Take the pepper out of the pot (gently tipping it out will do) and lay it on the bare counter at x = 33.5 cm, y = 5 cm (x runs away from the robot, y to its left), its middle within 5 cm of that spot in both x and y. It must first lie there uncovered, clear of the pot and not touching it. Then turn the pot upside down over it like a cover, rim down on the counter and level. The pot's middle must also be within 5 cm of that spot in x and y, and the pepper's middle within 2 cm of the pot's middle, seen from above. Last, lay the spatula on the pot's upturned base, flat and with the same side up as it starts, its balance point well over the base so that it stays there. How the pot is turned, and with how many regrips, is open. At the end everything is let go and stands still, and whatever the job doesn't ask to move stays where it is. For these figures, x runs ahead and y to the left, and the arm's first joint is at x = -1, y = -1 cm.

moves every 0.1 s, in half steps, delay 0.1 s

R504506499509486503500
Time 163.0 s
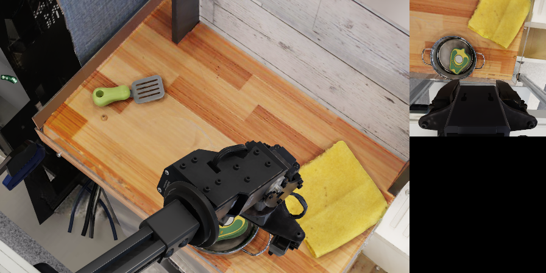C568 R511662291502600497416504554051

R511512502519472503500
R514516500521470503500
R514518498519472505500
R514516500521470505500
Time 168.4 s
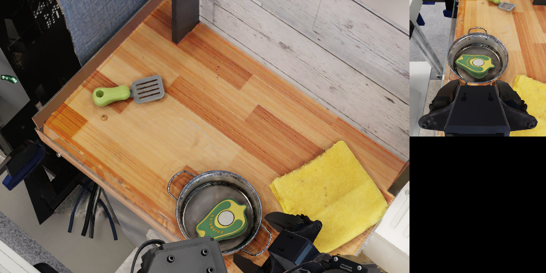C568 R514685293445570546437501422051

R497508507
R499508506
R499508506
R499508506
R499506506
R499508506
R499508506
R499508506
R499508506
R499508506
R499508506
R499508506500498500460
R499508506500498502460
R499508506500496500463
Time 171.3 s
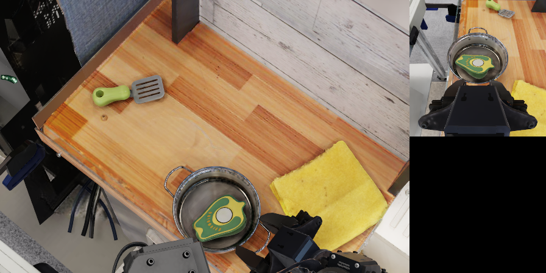C568 R513681293444570545438501422036

R499498504
R498500502
hold
R503480508493494485490
R508460513491490469490
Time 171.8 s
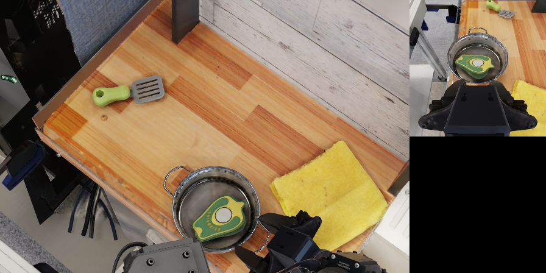C568 R513680293444570544438500422036

R510452523492486461490
R509456529492486461490
R508462535492486461490
R508466539492486461490
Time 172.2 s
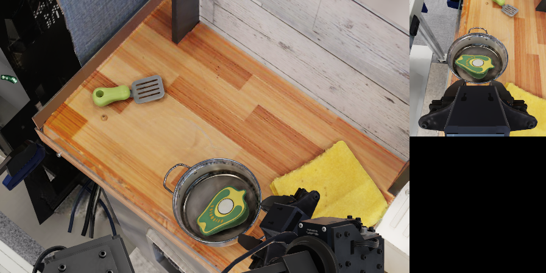C568 R514672295458584534445507417036

R505470544492484461490
R503470546492484461490
R502470548492484463490
R502472550492484463490
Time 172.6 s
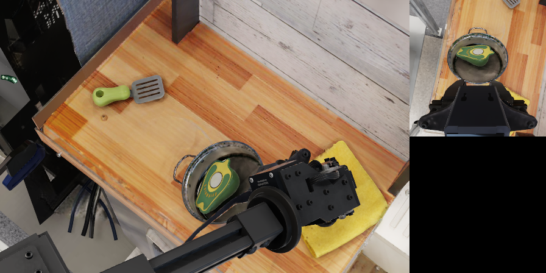C568 R515667301479595523456512411036

R502472552492484461490
R499472555494484462490
R497470557494484462490
R495468556492484463490
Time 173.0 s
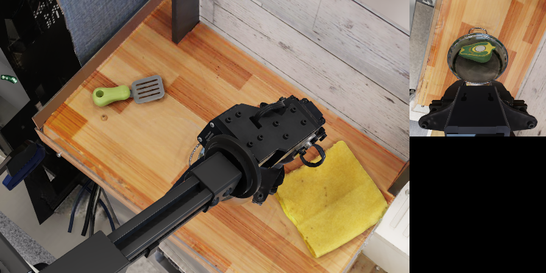C568 R516663309502599514468513406036

R493472554492484463490
R490476552492482463490
R490482548492482465490
R485488545490482465490
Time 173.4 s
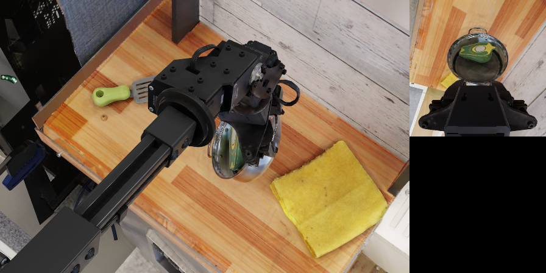C568 R516657317527596506481511403036

R482500539488482465490
R481510535491482467490
R478518528491482467490
R476524524488482465490
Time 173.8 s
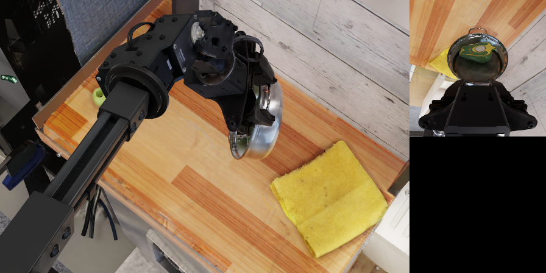C568 R515654322552586504492510401036

R475526518487482468490
R474522516487482468490
R470518513491486469490
R465512510495492470490
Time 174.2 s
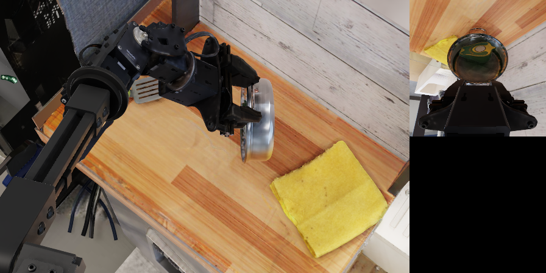C568 R512658324571571503502502400036

R461510506497494472490
R460508504497494470490
R461510506497494470490
R460514504497496472490
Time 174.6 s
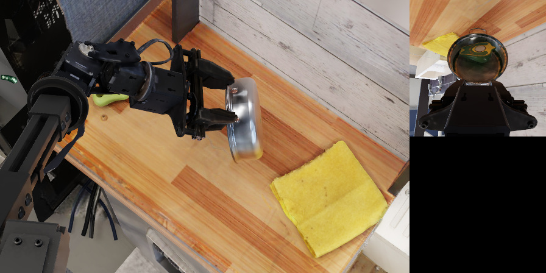C568 R506659325584555504504502400036

R462514504499496470490
R462514506499496468490
R477510506497496472490
R491502508498494476490
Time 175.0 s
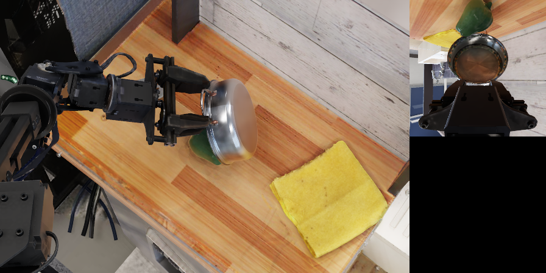C568 R500660325593536504504502400036

R528494508500498488490
R550494510
R552494510
R549500504
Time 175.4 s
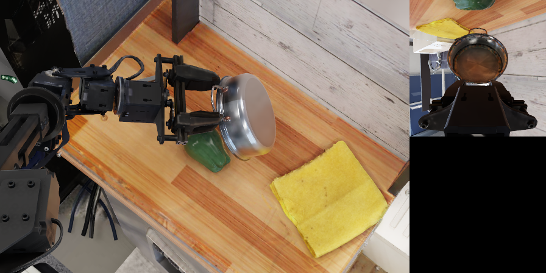C568 R505659325596528504504501400036

R538502508
R532502509
R528504508
R522502509
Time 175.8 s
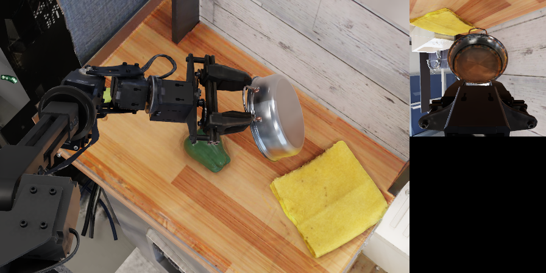C568 R512658325596528504504501400035

R518502509
R516504510
R516506510
R514506510
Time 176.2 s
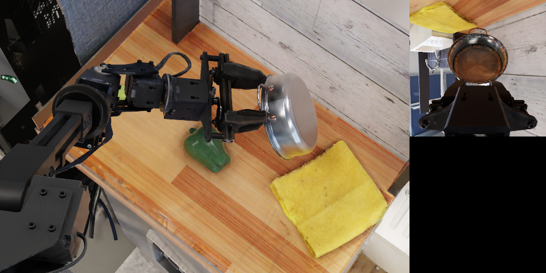C568 R516658325596528504503501400035

R511504508
R508504509
R504504510
R500504510
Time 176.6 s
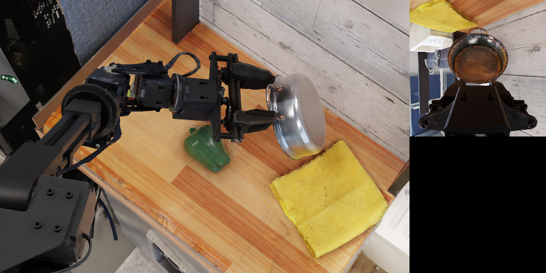C568 R518658325596528503503501400035

R499504508
R499504508
R499504508
R499504508
R499504508
R499504508
R499502508
R499502504
hold
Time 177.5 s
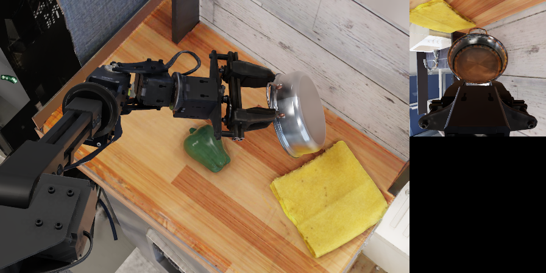C568 R518659325596528504504500400035

hold
R499502504
R499502504
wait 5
R473510494
R445518487
R454516489
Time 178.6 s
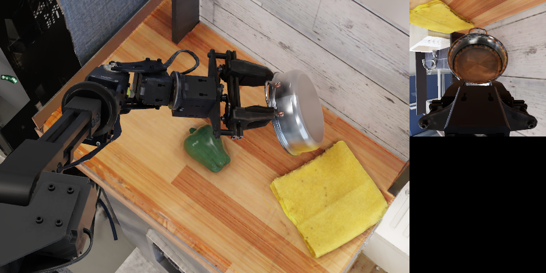C568 R516659326596528505505501400035

R449516488
R440518481
R455514485
R452520490497498509490
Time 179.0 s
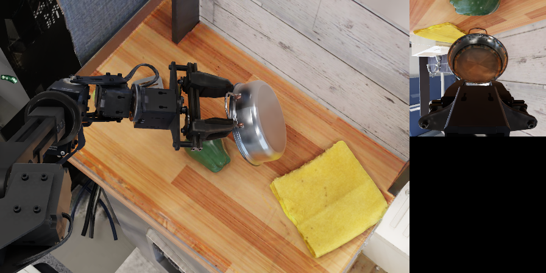C568 R506663325595529507507501400035

R444530483499502518490
R459522484500502514490
R457536487499500520490
R449554486499502531490
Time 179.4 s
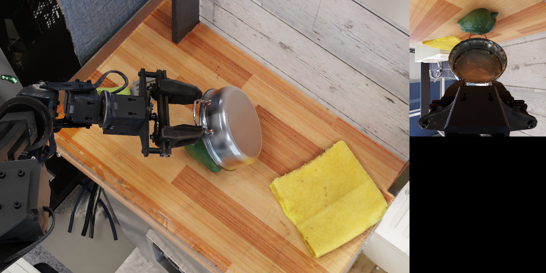C568 R498665323594534507507501400036

R462546488498502525490
R470552489496500525490
R470562489494502527490
R474560488494502525490
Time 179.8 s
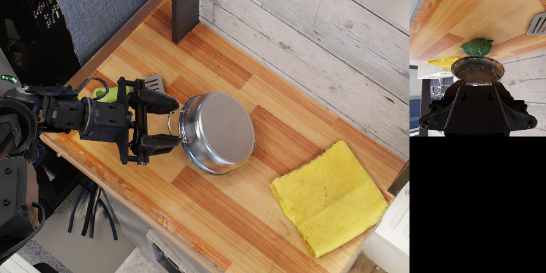C568 R491672323587549508507502400035

R482552487495504521490
R488546486497504519490
R492540487497504517490
R494532487496506513490
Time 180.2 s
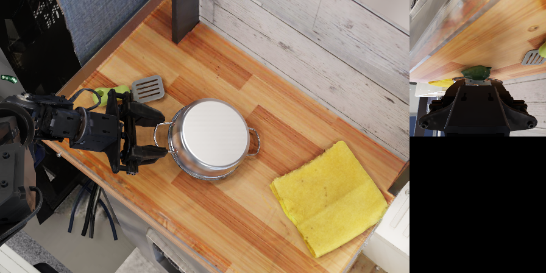C568 R487681323580560508509501400034

R498528486498506511490
R498526488498506511490
R498526490498506512490
R500526488498506512490
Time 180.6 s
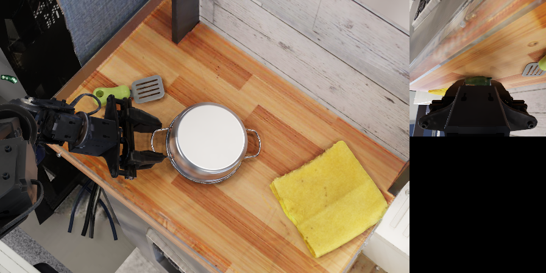C568 R486685323576565508509501400034

R502526488498506511490
R502522488497506509490
R502518488497506507490
R502512488497506505490
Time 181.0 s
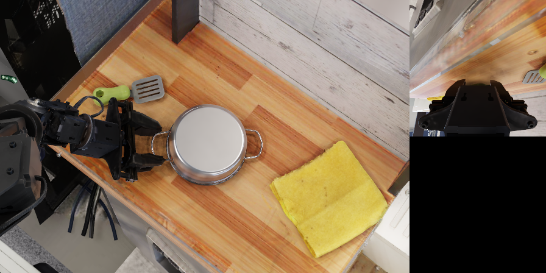C568 R485687323573568507509502400033

R502512488497506505490
R502512488499506504490
R500510488499506504490
R500510488496506503490
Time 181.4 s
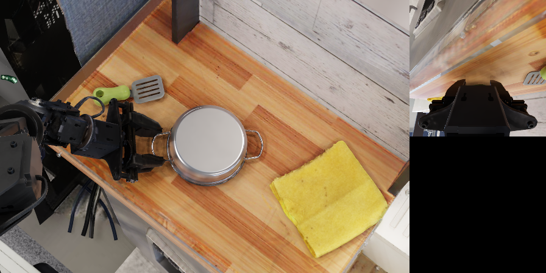C568 R485687323573568507509501400033

R502510488498506502490
R502510488499506504490
R500510490499506504490
R500510490498506502490
R502510488498506502490
R502510488499506504490
R502510488499506504490
R497500492500504502514
R494490499502502500512
R488472500503502504510
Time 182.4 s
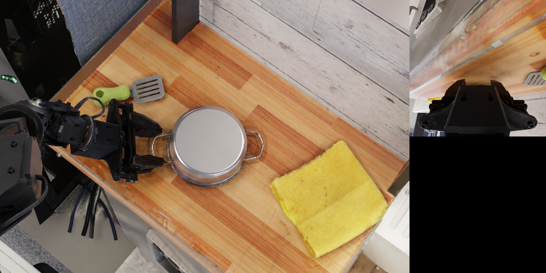C568 R485688323572569506508501400039

R482456503503500506500
R482442513501500518500
R481432519501500530500
R482442529502504536500
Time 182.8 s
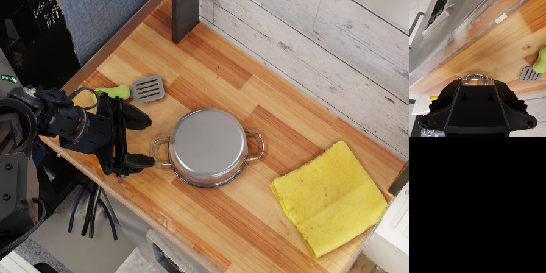C568 R481682323565576506511498401044

R485458531500504536500
R483480533496504537500
R481496532494504537500
R480504536494504537500
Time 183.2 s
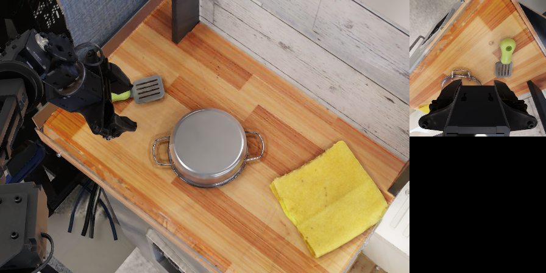C568 R476674331542591506512501401044

R478506536494504537500
R481516532492504538500
R482516527492502538500
R492528511492502526500
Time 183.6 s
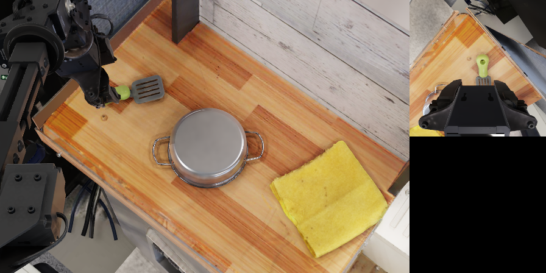C568 R471675340515599505513503401044

R498534500494504515500
R497532496496502511500
R498526498497502507500
R498522498497502507500
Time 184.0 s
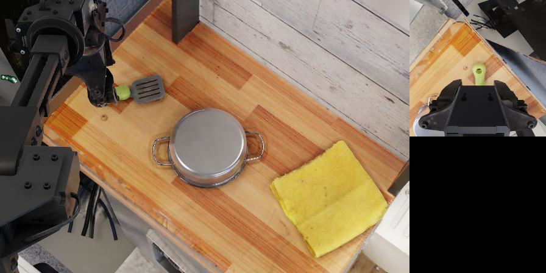C568 R470679341505600501513501401044

R498518498499502506500
R500518498499504506500
R500520498499502506500
R500520500499502506500
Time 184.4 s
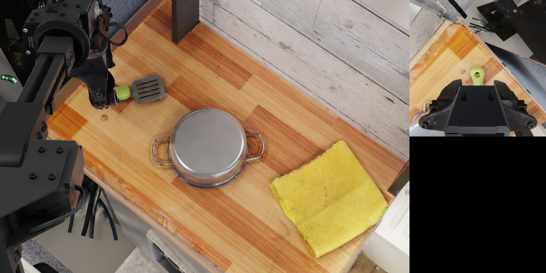C568 R470682342502600502513501401044

R500512498
R502506498
R500504498
hold
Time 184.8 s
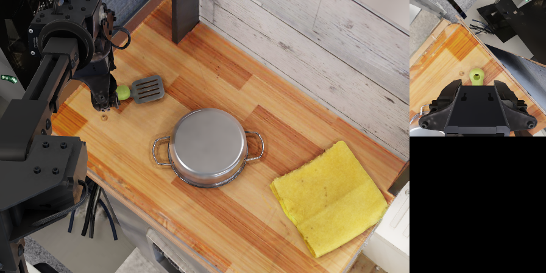C568 R470684342501600501513501401044

R500504498
R500504498
R499504496
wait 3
R500510498
R502518498498502500500
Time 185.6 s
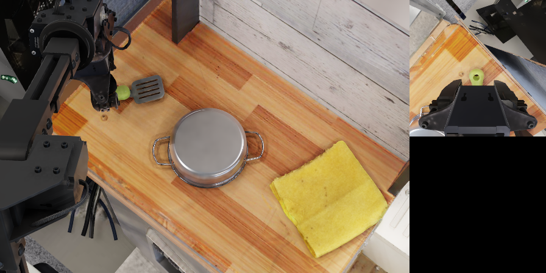C568 R470684342500600502512502401044

R501520496
R499514496
R500510498
R500514498
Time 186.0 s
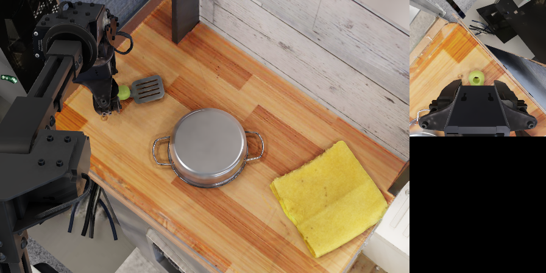C568 R470687342500600501512501401044

R502518498496502501500
R501518496
R500510498
hold
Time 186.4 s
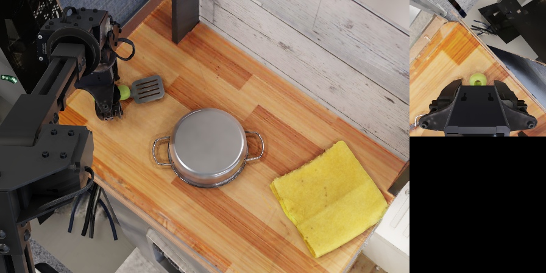C568 R470690341500600499511499401044

hold
hold
hold
R500502500500500500468
R500500500500500500468
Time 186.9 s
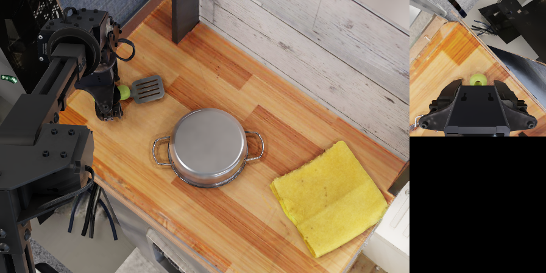C568 R470690341500600499511499401038

R500500500500500500481
R500500500500500500491
R500500500500500500491
R500500500500500500491
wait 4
R502452500
R504404499504500499490
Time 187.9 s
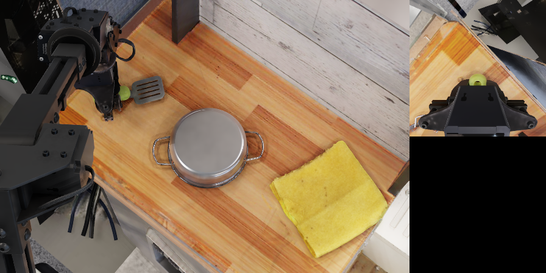C568 R470690341500600498511498401022

R529424479
R555446475508500499490
R565470461
R542484471
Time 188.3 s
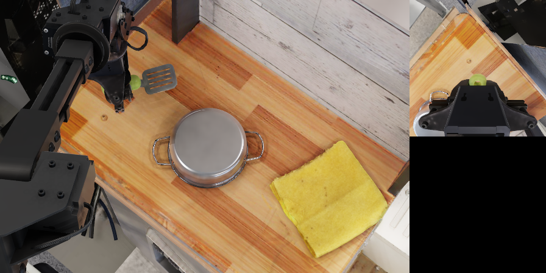C568 R476679338499600501512501401022

R540490471
R552496459
R561494453
R549494468
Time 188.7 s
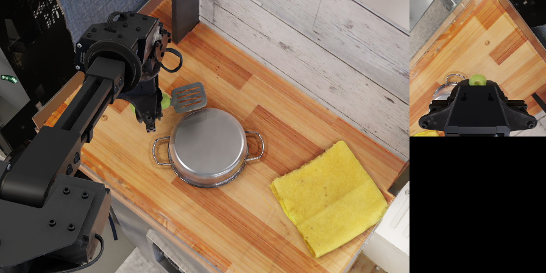C568 R485678331499600499512500401022

R538500473
R536504474
R534504474
R533502478500500498490
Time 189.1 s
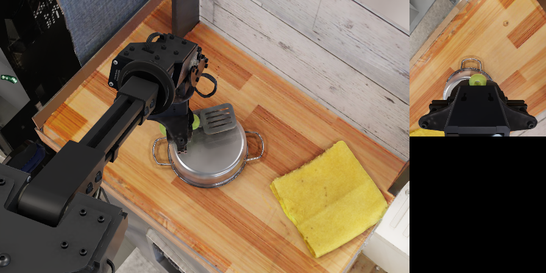C568 R493680325498600499511499401022

R525502482
R518500489
R509504492
R505510495
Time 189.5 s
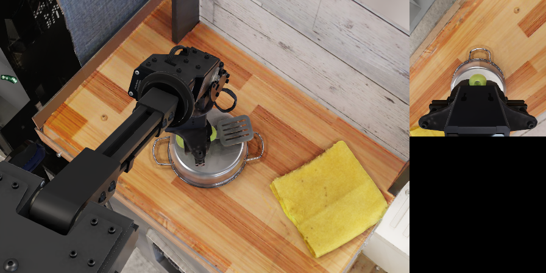C568 R497680323498600499511499401022

R502512498
R502514498498500500490
R502512498
R500508500
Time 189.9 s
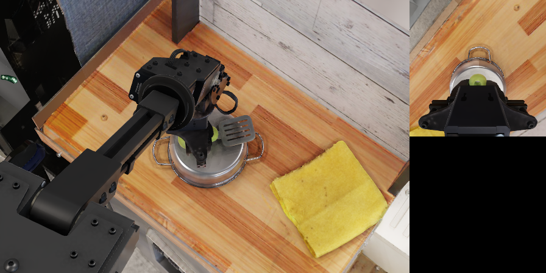C568 R498681323499600500510500401022

R500506498
R501504496
hold
hold
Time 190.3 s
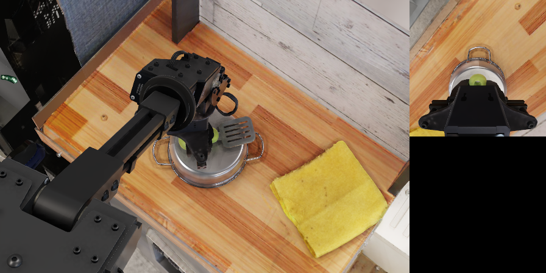C568 R498682323499600500510500401022

hold
R502500498498498500521
R502500500500500500521
R502500500500500500514
